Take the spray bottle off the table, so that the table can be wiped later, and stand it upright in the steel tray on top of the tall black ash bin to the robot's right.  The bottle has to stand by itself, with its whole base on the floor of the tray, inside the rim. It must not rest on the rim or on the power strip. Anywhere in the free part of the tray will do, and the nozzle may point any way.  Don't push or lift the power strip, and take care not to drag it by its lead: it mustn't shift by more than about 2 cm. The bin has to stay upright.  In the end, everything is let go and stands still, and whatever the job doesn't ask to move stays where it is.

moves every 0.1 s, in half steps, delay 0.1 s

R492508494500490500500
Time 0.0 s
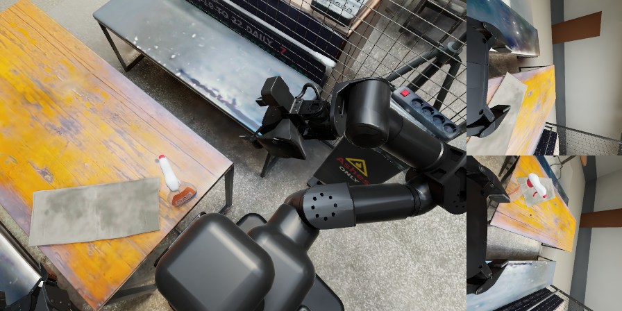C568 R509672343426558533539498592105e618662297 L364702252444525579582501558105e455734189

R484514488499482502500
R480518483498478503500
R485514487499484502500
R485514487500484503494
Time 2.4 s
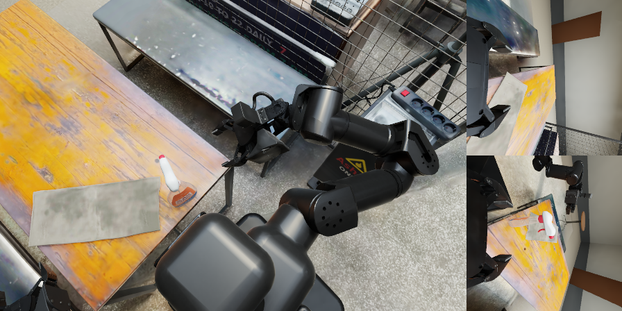C568 R489690327418552476472499596090e610676315 L364702252444525579582501558105e455734189

R481520481497486500500
R485516487498488499500
R485516487498488499500
R482516487499488502500
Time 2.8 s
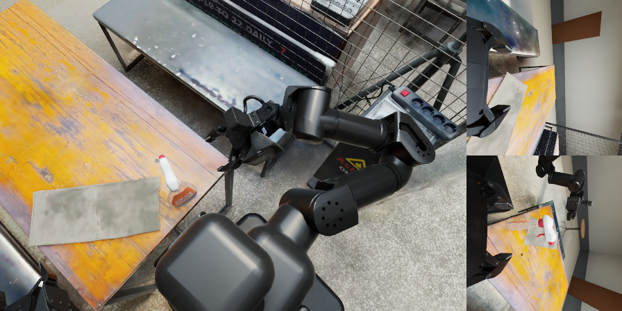C568 R485693324421552469463500593088e608675319 L364702252444525579582501558105e455734189

R482520484499488502500
R482520484498488499500
R486516485498490499500
R487516488497490500494
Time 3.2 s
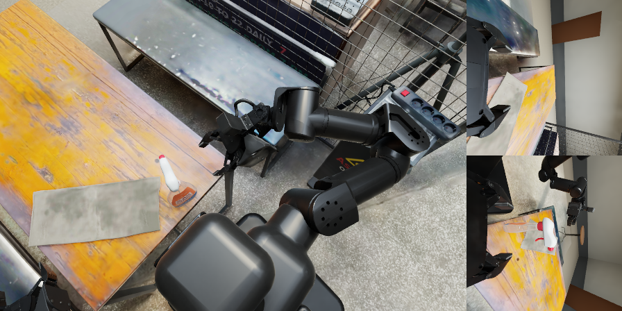C568 R482696321423551462456500590088e606673324 L364702252444525579582501558105e455734189

R485516487497490500494
R484516488498492499500
R486514489500494500500
R489512492500494500500
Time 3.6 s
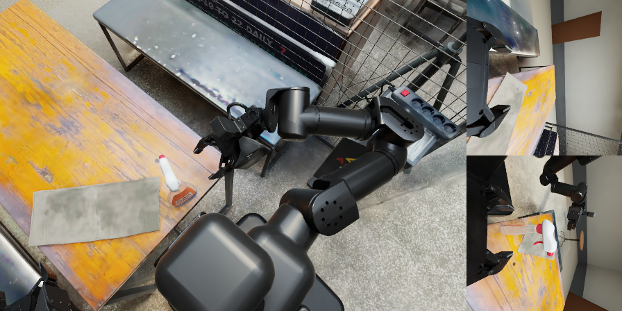C568 R478699319425551457450500587082e603671328 L364702252444525579582501558105e455734189

R489512492500494500500
R492510494
R492510494500496500500
R492508494
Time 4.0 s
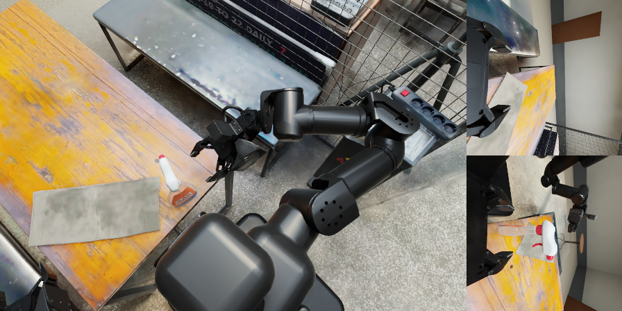C568 R476701317426550455447500585082e601670331 L364702252444525579582501558105e455734189

R492508494498496499500
R494508495
R494506495500496500500
R494506495
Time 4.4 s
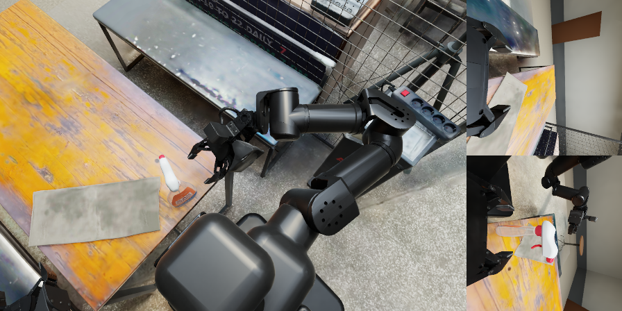C568 R475702316428550452445500584082e599669333 L364702252444525579582501558105e455734189

R492506497
R492508497500498500500
R494508495500496500500
R494508495
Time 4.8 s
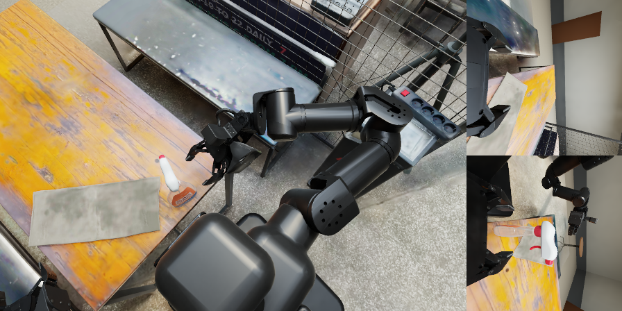C568 R474703315428550451444500583082e598668335 L364702252444525579582501558105e455734189

R494506495500498500500
R494506495500496500500
R494506495
R497506498
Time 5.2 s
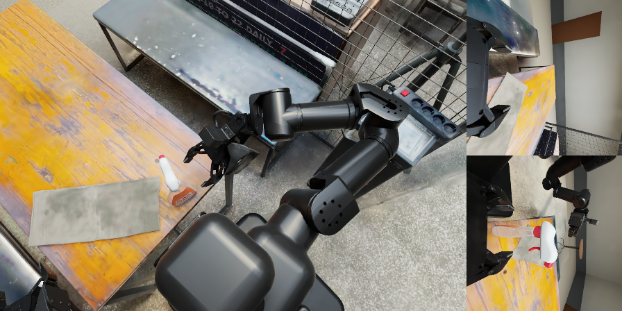C568 R472704314429550450442499581082e596667336 L364702252444525579582501558105e455734189

hold
hold
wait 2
R489506494
R481510489
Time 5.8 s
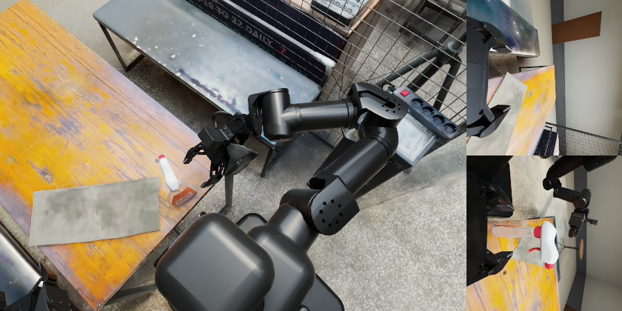C568 R471704313429550450442499581082e595666337 L364702252444525579582501558105e455734189

R480512483
R482512484
R482514484
R480514483
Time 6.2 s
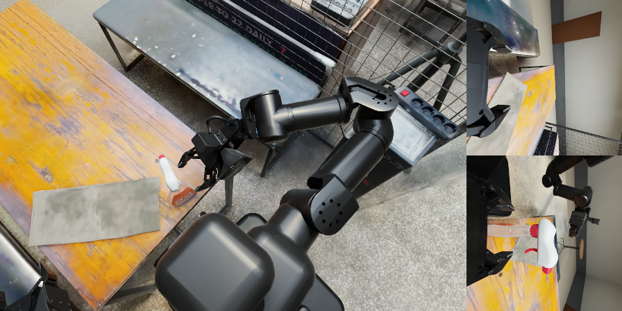C568 R467707311429550450442499581082e591664341 L364702252444525579582501558105e455734189

R480516483498500499500
R482516484
R482516484
R482516484
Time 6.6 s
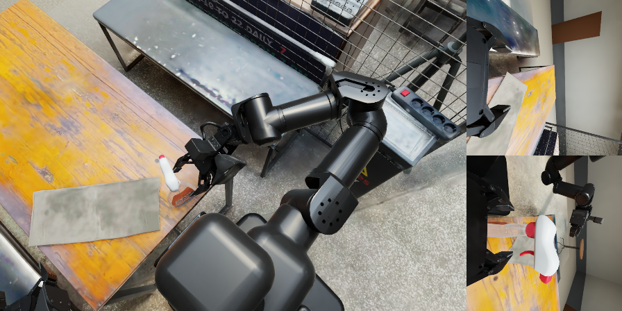C568 R463709308429550450442499582082e585661345 L364702252444525579582501558105e455734189

R489512487
R493510490
R490508493
R495504496498500499460
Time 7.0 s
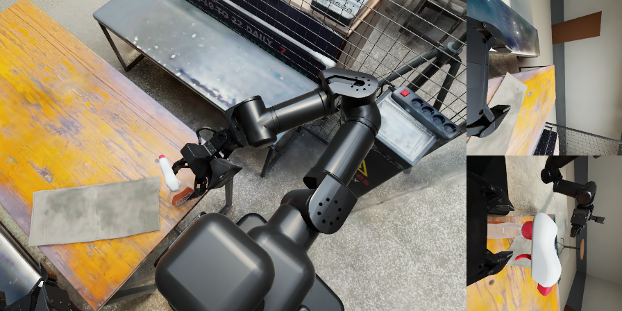C568 R460711306429550450442499581082e581660348 L364702252444525579582501558105e455734189

R500502497498500499460
R501500498498500499460
R500500500500500500460
R500500500500500500460
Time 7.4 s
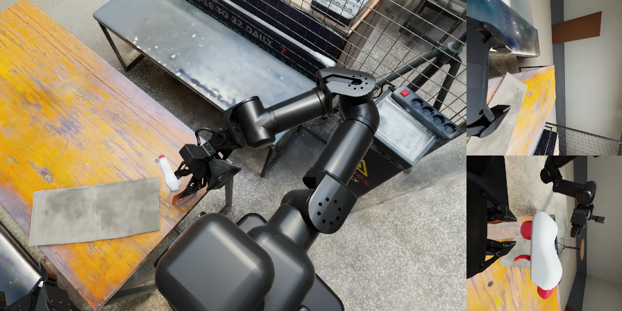C568 R460712305429550450442500581038e580659349 L364702252444525579582501558105e455734189

R500500500500500500466
R500500500500500500466
R500500500500500500466
R502476504
R502452507
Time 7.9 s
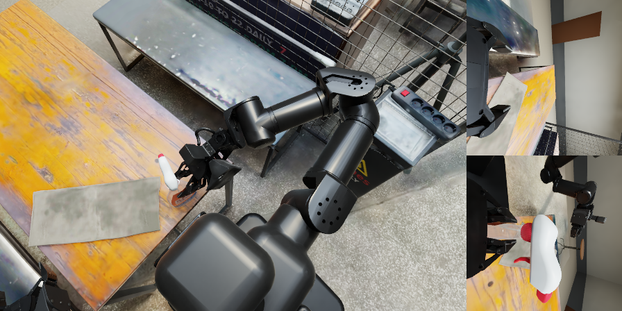C568 R460712305430550450442501582035e580659348 L364702252444525579582501558105e455734189

R501434516
R502434524
R506442536502506504490
R508448546502512504490
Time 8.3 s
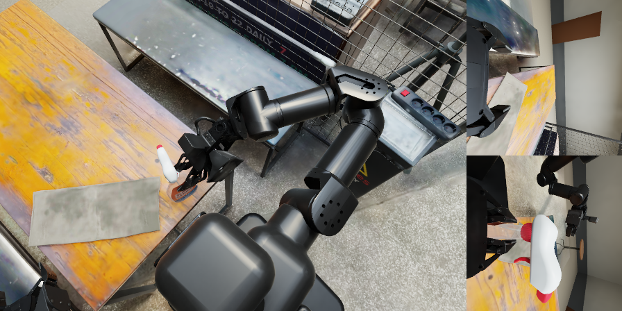C568 R461701309430551450442501582035e584659346 L364702252444525579582501558105e455734189

R508466533500510503490
R504480518
R503490510
R502492511500502500490
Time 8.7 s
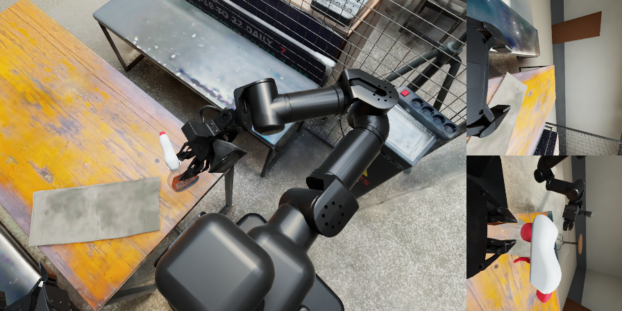C568 R463696314427550453446501584035e588661344 L364702252444525579582501558105e455734189

R502492511500504500490
R503492510
R503492510500504503490
R503492510
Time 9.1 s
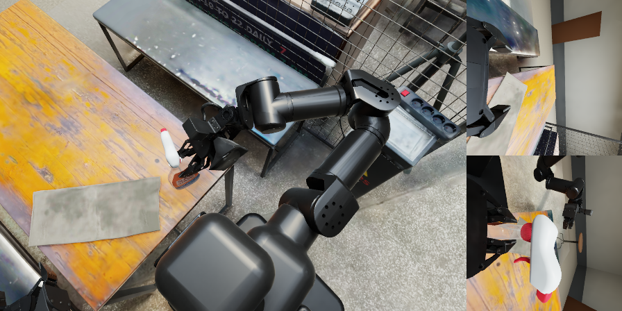C568 R463695316426550455448501586035e589661343 L364702252444525579582501558105e455734189

R501492508
R501492508500502500490
R502492511
R503492510500504503490
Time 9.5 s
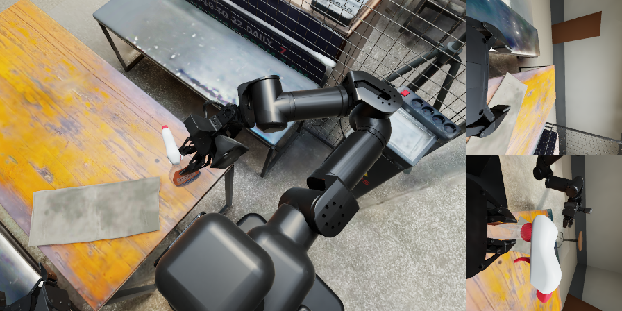C568 R464695318426550456449501586035e590662342 L364702252444525579582501558105e455734189

R502494507
R500496503
R500496500
R500496500
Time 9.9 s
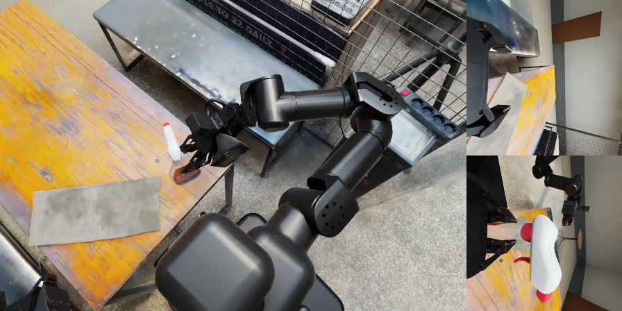C568 R464694319424549457451500587035e591662341 L364702252444525579582501558105e455734189

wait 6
R504498511
R512498521501504498490
R512498531501508498490
R513496529500506500490
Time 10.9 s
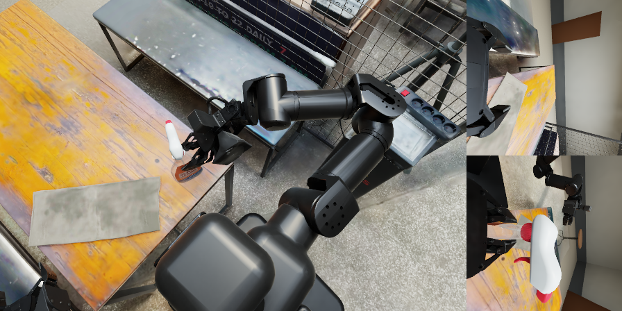C568 R466694321424550458452500588035e592663340 L364702252444525579582501558105e455734189

R512496531500506500490
R512498531500506500490
R513498529502506501490
R507498520
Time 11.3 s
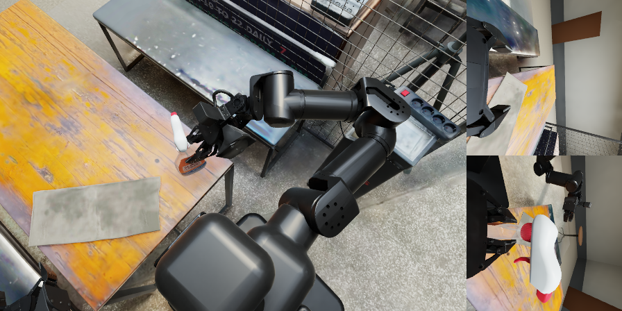C568 R469693327423550461455500589035e595665338 L364702252444525579582501558105e455734189

R509498519500506500490
R513500522500508500490
R515500526500510500490
R515500526500508500490
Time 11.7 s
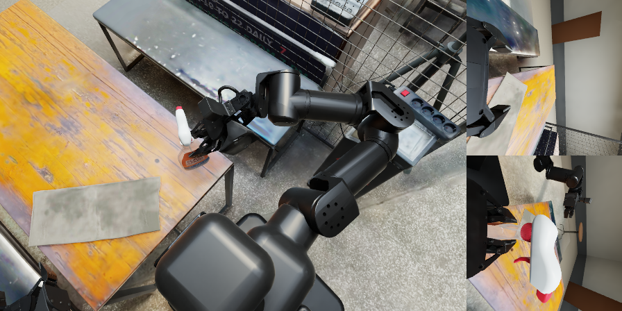C568 R471693331421550465459500591035e597667335 L364702252444525579582501558105e455734189

R515500526500508500490
R516500529499510502490
R517500527499510502490
R511502518
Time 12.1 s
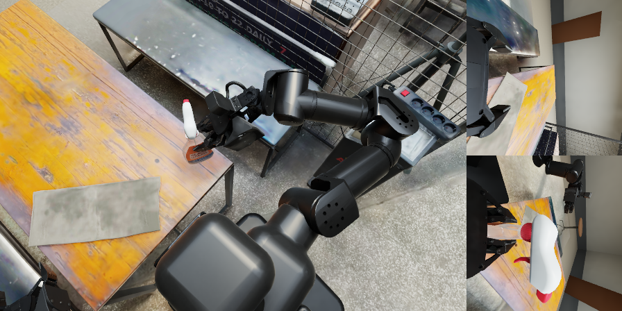C568 R474693336419550469464499593035e600670332 L364702252444525579582501558105e455734189

R511502518498504499490
R516502522498506499490
R518500526500510500490
R518500526500510500490
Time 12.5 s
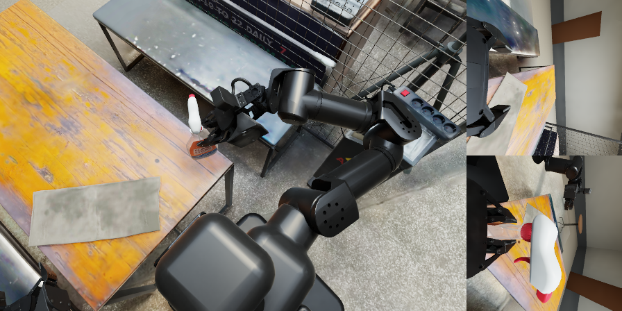C568 R477693340418550472468500595035e602671329 L364702252444525579582501558105e455734189

R519502524500508500490
R519502524500508500490
R520502527498510499490
R513500517498506499490
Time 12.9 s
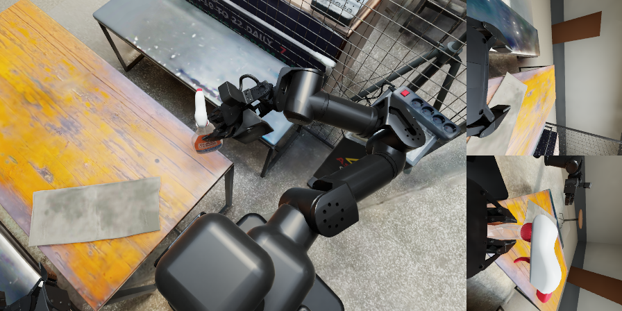C568 R481693344416550477474500596035e604673326 L364702252444525579582501558105e455734189

R514500515500506500490
R519502519500508500490
R522502521500508500490
R522500521500508500490
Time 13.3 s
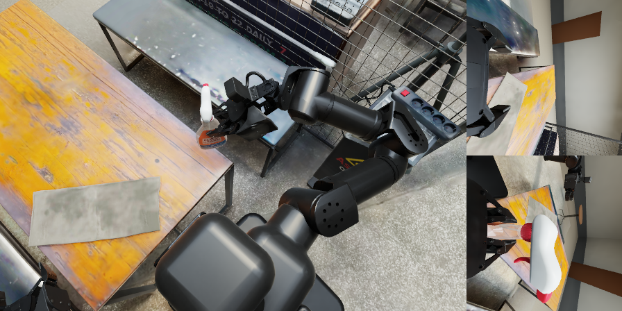C568 R484693348415550481478500598035e606674323 L364702252444525579582501558105e455734189

R522502524500510500490
R522502524500510500490
R522502524498508499490
R514500515
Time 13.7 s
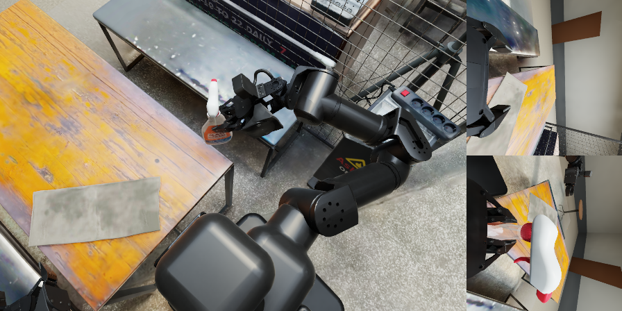C568 R488693352414550486484500599035e608676319 L364702252444525579582501558105e455734189

R514500515500506500490
R520502517500508500490
R526502519500508500490
R526502519500508500490
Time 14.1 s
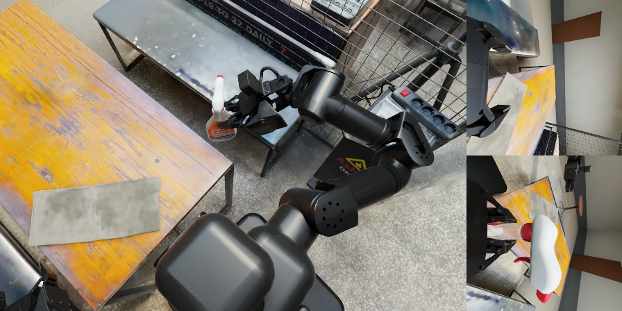C568 R492693355414550490488500599035e609677317 L364702252444525579582501558105e455734189

R525502521498510499490
R525502521498510499490
R525500521500508500490
R517502515
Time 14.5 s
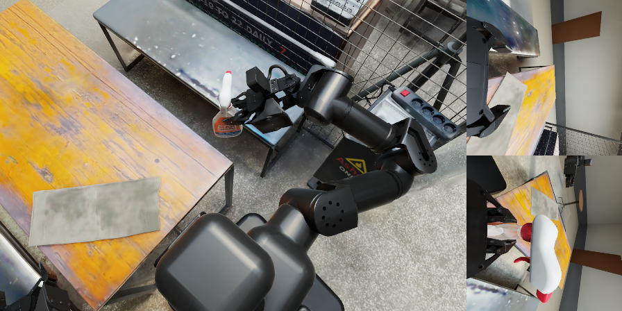C568 R496693358413550495494500600035e611678313 L364702252444525579582501558105e455734189

R515502513500506500490
R521500515500508500490
R527500517500510500490
R527502517498510499490
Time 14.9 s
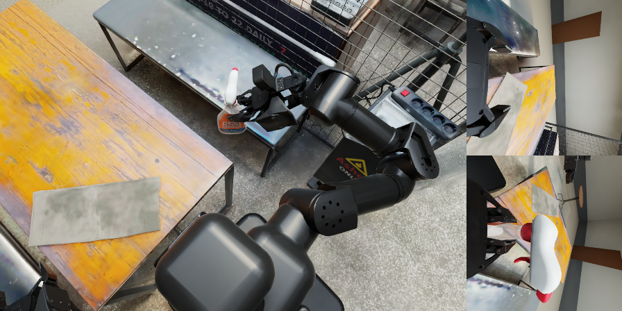C568 R500693361413550499499499600035e612679310 L364702252444525579582501558105e455734189

R527502517498508499490
R527500517500508500490
R529502519500510500490
R516502512
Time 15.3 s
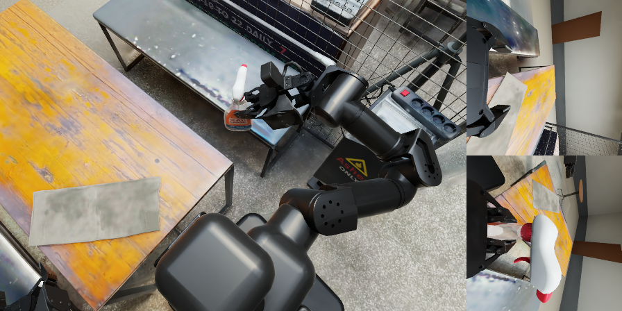C568 R505693364413550504504500600035e613679307 L364702252444525579582501558105e455734189

R517502510500506500490
R523500512500506500490
R529500514500508500490
R528500516500510500490
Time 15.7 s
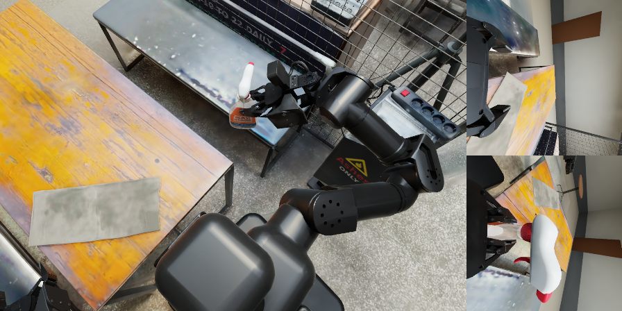C568 R510693366414550508509499600035e614680304 L364702252444525579582501558105e455734189

R528502516500510500490
R528502516498508499490
R529502514498508499490
R520502510500506500490
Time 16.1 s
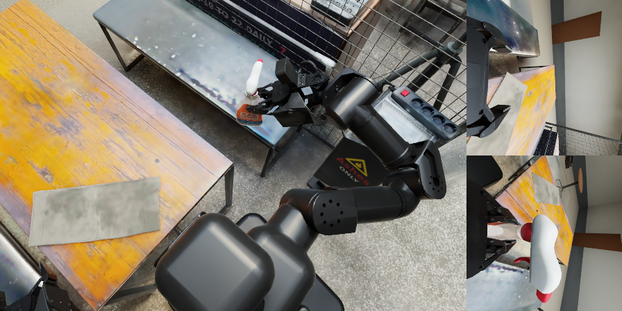C568 R515693369414550513514500599035e615681300 L364702252444525579582501558105e455734189

R518502509500506500490
R524500511500508500490
R531500513500510500490
R531502513500508500490
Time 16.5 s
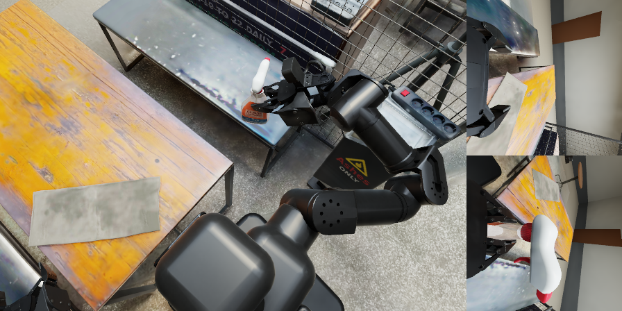C568 R519693371415550517519499598035e615681297 L364702252444525579582501558105e455734189

R530502510498508499490e507490480
R529500511500510500490e507490480
R531500513500510500490
R521502508
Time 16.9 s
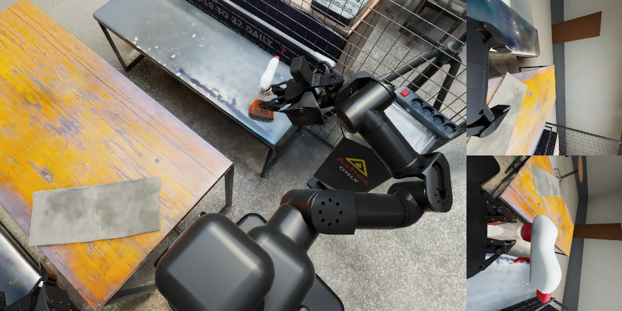C568 R525693373416550522525499597035e616680293 L364702252444525579582501558105e455734189

R520502507500506500490
R524500508500506500490
R531500508500508500490
R531500508500510500490
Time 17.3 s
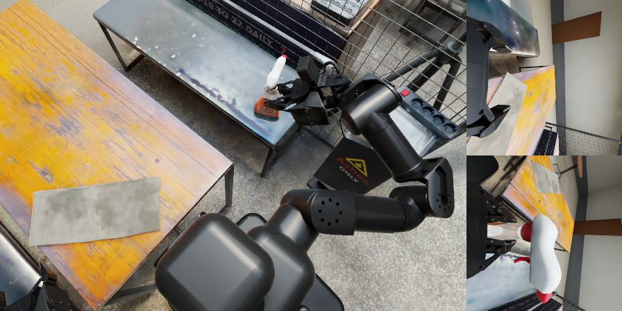C568 R529693374417550525529500596035e617680290 L364702252444525579582501558105e455734189

R531500508500508500490
R530500510500508500490
R530502510500510500490
R520502507500506500490
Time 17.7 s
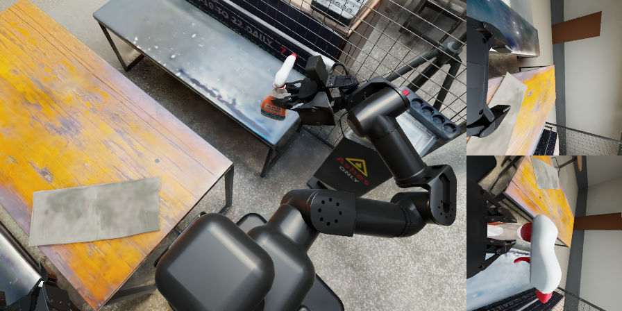C568 R535693375419550530534500594035e617681286 L364702252444525579582501558105e455734189

R521502505500506500490
R526500505500508500490
R532500504500508500490
R534500505498508499490
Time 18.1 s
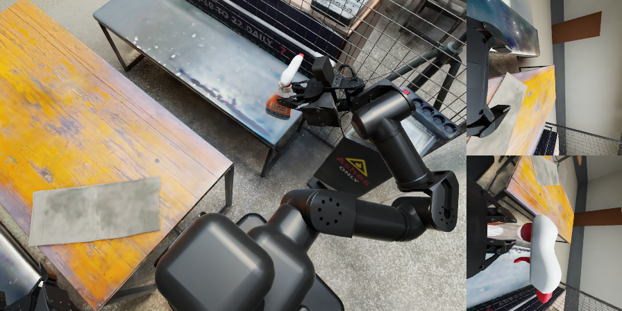C568 R540693376420550534539499592035e617681283 L364702252444525579582501558105e455734189

R532500507500510500490
R531500505500510500490
R531502505500508500490
R521502505
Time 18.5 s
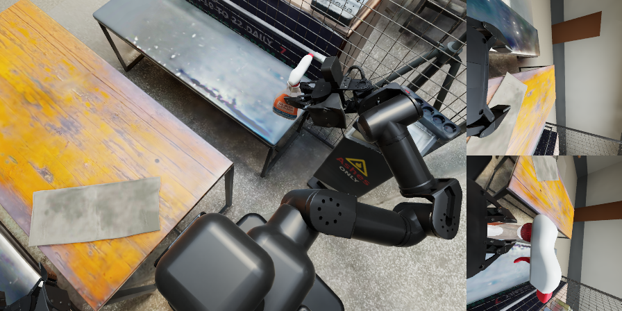C568 R546693377422550538544500590035e617681279 L364702252444525579582501558105e455734189

R522500504500506500490
R526500502500508500490
R532502501500510500490
R533502502498510499490
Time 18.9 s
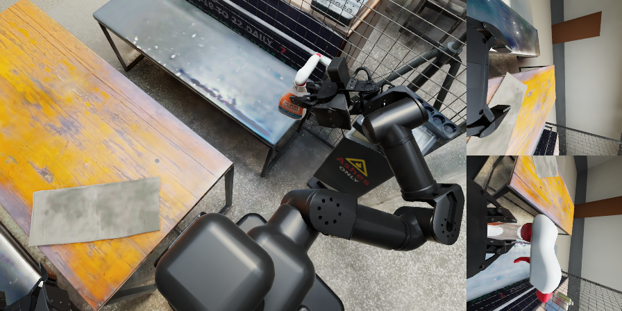C568 R550693377424550542548499588035e617681277 L364702252444525579582501558105e455734189

R533502502498508499490
R533500502500508500490
R533500502500510500490
R520500503500506500490
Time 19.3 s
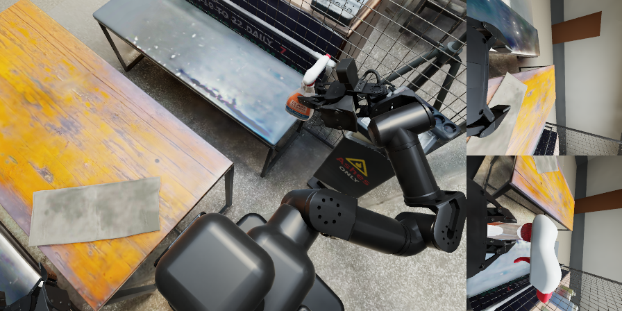C568 R557693377427550546553500585035e616681273 L364702252444525579582501558105e455734189

R522502501500506500490
R527502500500508500490
R531502498500508500490
R531500498500508500490
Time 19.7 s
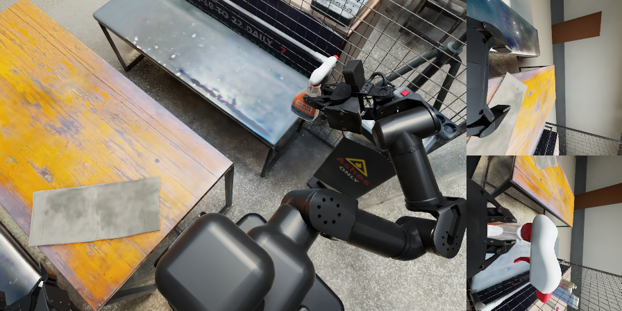C568 R561693377429550549557500582035e616681270 L364702252444525579582501558105e455734189

R533500499500510500490
R533502499500510500490
R533502499500508500490
R523502499
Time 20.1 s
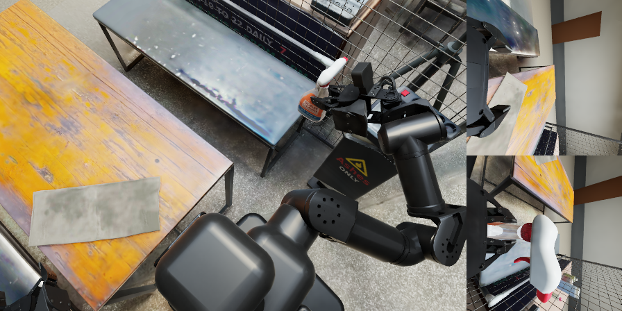C568 R567693377432550553561500579035e615682266 L364702252444525579582501558105e455734189

R521500498500506500490
R525500496500508500490
R531502495500510500490
R532502497498510499490
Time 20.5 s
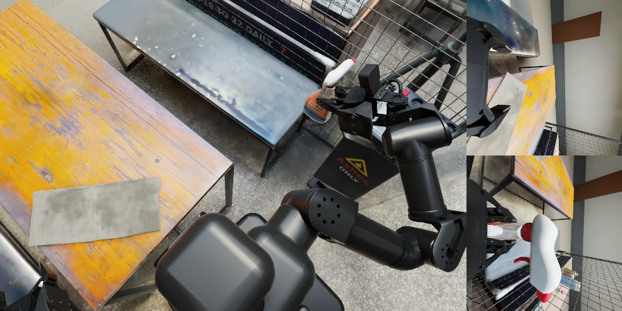C568 R572693376434550556565500576035e614682264 L364702252444525579582501558105e455734189

R532502497498508499490
R534500495500508500490
R534502495500510500490
R521500498500506500490
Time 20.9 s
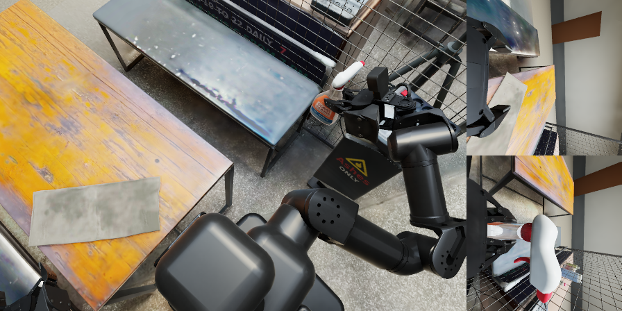C568 R578694375437550560569500572035e613682260 L364702252444525579582501558105e455734189

R520500497500506500490
R526502495500508500490
R533502492500508500490
R533502492500508500490
